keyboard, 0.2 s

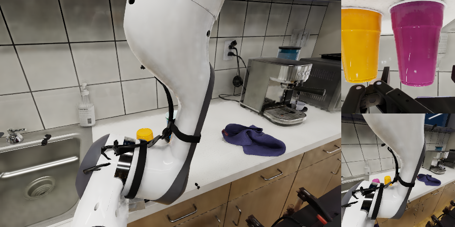R -183 356 466, -22 26 94, -97 0 -23, 87. Camera 451, 0 43 90, 100 1 0

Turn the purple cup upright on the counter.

> a6 f6 w21
